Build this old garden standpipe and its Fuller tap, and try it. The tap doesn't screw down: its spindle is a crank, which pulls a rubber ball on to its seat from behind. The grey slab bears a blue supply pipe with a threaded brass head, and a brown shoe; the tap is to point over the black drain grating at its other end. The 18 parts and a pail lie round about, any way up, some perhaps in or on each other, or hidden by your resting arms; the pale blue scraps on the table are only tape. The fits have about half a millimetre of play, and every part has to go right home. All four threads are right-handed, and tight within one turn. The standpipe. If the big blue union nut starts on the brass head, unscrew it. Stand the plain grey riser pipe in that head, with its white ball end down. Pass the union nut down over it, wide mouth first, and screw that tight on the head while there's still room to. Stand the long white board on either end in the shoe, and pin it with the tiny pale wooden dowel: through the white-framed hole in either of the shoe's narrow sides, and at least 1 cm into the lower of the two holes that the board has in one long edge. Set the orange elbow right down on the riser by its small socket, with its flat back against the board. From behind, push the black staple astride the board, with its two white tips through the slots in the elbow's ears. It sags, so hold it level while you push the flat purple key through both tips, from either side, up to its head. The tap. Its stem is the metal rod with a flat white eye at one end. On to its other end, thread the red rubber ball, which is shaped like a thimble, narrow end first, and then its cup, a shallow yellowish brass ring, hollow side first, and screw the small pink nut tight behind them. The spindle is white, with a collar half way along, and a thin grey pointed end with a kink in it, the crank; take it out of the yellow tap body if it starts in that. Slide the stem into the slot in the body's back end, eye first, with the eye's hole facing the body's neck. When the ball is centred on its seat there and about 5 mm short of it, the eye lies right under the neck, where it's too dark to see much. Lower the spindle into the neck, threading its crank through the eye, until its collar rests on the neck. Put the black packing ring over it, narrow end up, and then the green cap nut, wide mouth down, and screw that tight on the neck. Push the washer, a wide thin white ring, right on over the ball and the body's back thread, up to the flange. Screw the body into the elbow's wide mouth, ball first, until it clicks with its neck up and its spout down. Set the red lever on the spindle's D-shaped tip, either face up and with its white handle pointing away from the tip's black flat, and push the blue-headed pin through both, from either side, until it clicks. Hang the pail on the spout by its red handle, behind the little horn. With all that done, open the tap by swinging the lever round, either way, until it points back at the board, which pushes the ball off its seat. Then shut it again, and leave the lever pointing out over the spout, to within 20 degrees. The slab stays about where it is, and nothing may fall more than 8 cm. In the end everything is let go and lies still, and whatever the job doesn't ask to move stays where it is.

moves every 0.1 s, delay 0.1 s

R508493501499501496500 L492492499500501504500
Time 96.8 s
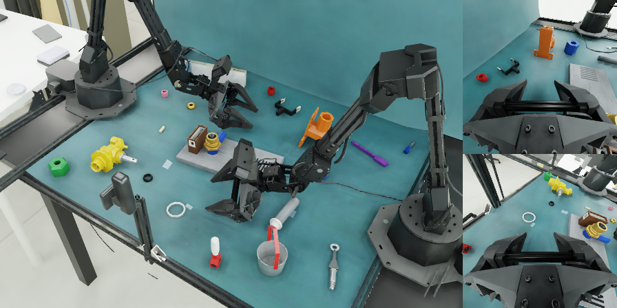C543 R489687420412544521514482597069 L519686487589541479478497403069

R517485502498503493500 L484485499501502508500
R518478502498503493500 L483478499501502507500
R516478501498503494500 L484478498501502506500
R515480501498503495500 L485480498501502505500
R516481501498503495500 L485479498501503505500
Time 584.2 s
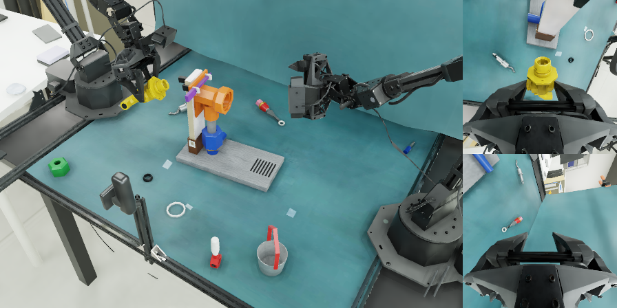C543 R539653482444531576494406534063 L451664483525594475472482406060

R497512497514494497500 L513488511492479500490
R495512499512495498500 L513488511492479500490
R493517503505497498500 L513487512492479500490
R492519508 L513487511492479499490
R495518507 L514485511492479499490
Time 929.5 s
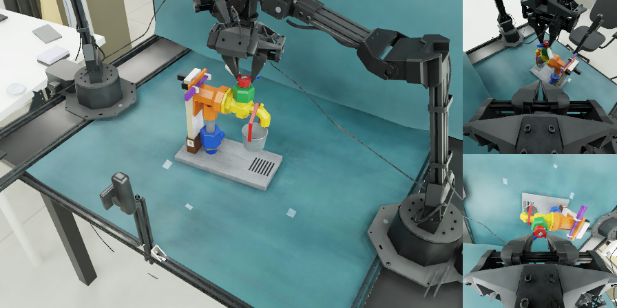C543 R510632452496600500401496515028 L505626493521559422404500474000

R501501499502448499490
R501501499502468500490
R502501499501488500490
hold
hold
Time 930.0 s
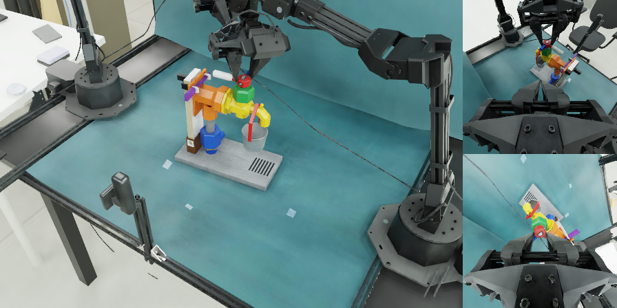C543 R510632452496600501405496471028 L505626493521559422404500474000

hold
hold
hold
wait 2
R500501500498520500490
R500500500497540500490
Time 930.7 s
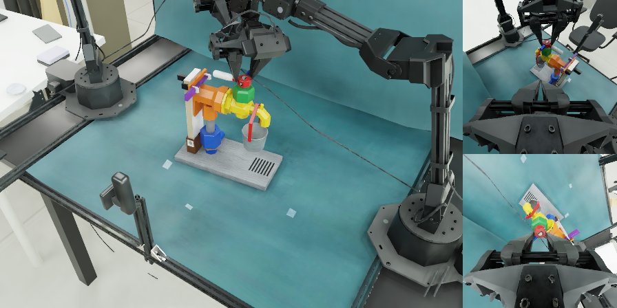C543 R511632452496600501403496478028 L505626493521559422404500474000

R500501500497551500490
R500501500497553500490
R500501501497554500490
R500501501497554500490
R500501501496554500490
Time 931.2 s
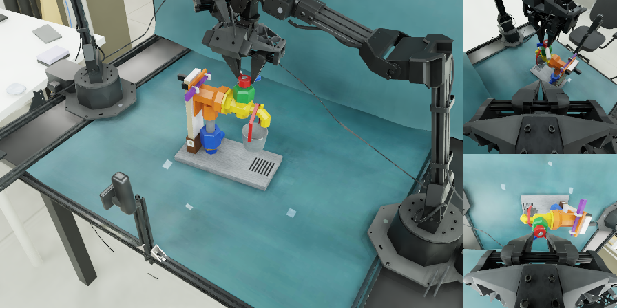C543 R510632451496600501414496552028 L505626493521559422404500474000

R499501500496554500490
R500500501496554500490
R500501501496554500490
R499500501497554501490
R500501501497554501490
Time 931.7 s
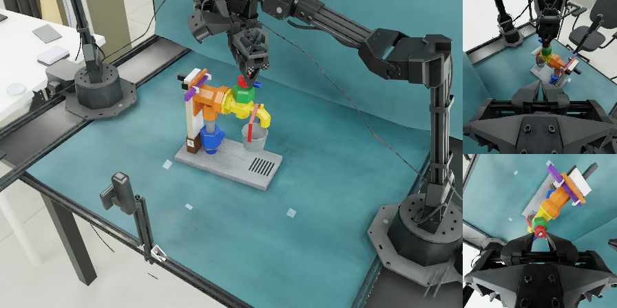C543 R510632452496600501485499599028 L505626493521559422404500474000

R500501501496554500490
R500500502497554501490
R500501502496554500490
R499501501496554501490
R499500502496555501490
